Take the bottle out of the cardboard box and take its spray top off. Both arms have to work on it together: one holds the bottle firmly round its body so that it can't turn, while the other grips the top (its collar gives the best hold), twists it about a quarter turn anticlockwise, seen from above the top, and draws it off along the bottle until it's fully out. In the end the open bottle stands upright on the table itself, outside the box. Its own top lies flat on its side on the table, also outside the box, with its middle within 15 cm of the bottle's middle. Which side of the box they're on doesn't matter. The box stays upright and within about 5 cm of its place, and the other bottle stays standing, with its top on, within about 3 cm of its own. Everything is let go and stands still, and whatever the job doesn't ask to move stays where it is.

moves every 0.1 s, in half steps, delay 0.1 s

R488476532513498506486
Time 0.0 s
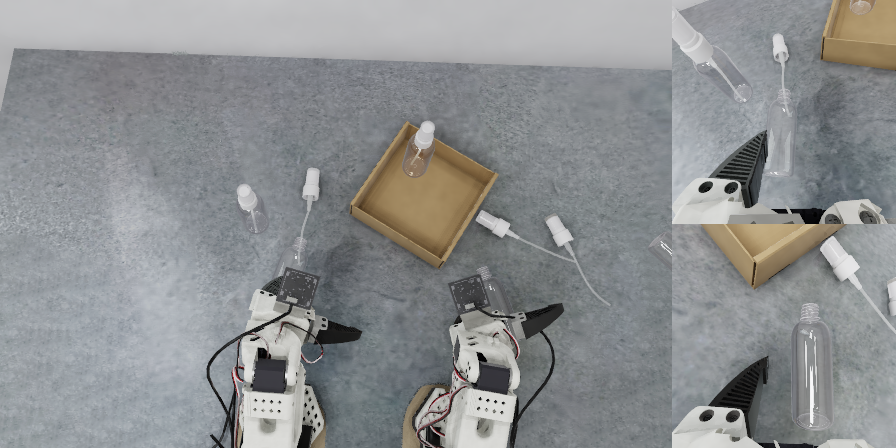C573 R549702286507583556594475525113 L488691289507568573596515476113

R474450565528494512486
R468450569529494515476
R470458563527496514484
R478472545519498511490
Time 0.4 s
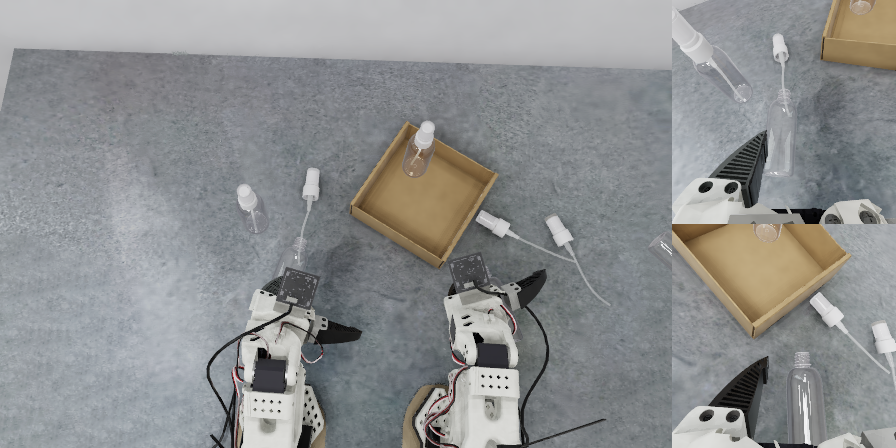C573 R545694297501573569595478522092 L488691289507568573596515476113

R476476546520498513487
R468476558527498518488
R464480563529496519483
R466486559526498520489
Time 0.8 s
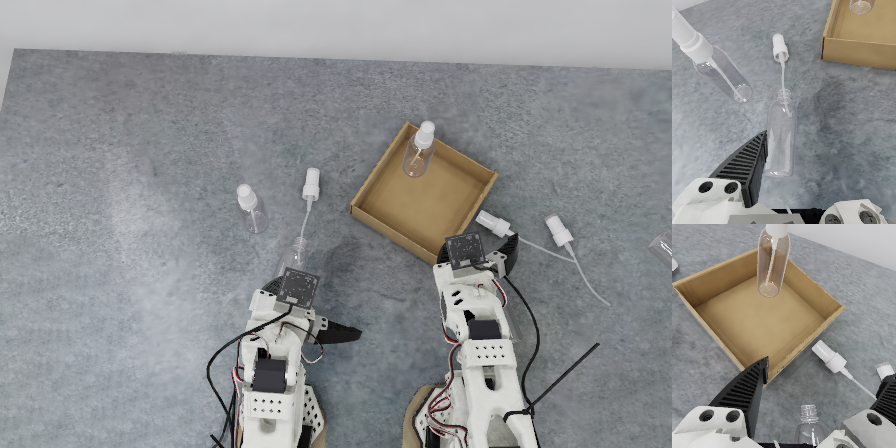C573 R540689309493557582597485519073 L488691289507568573596515476113

R477492534516498513494
R479496528515498511495
R476496535519498512500
R474500535516496513500
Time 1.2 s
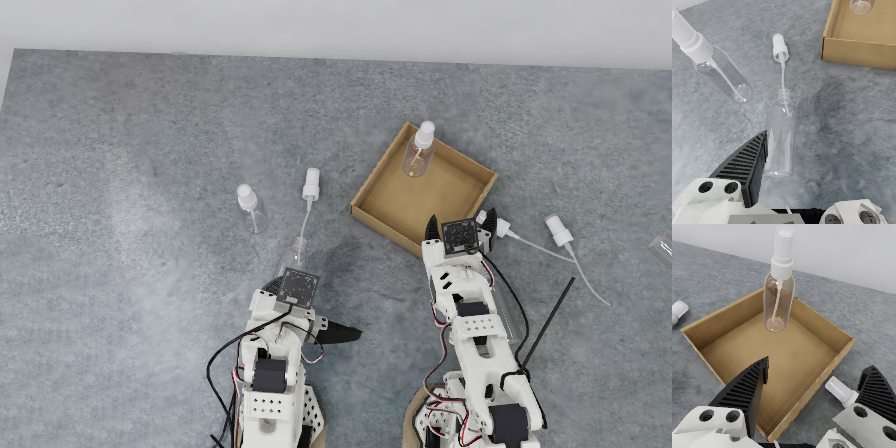C573 R537688315488547587598491518065 L488691289507568573596515476113

R484498522511498509500
R486498518509498508500
R483496519511498509500
R484500517509498508500
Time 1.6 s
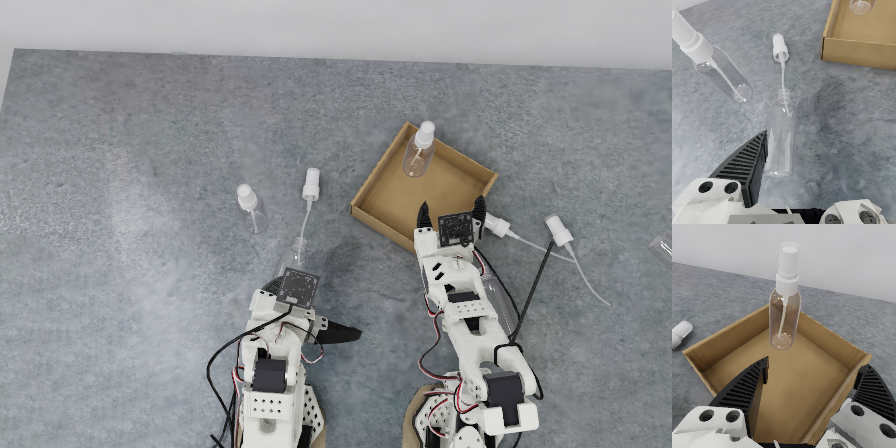C573 R534688319485540591598496517064 L488691289507568573596515476113

R487500516508498506500
R487498516508498506500
R487496516508498506500
R485498515508498508500
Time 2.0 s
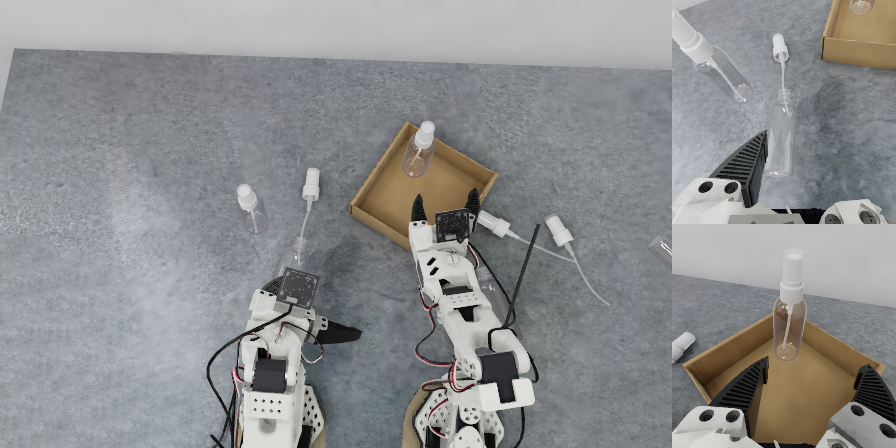C573 R533689322483535592598499518064 L488691289507568573596515476113

R488498512507498505500
R492496508
R494494504
R493496501
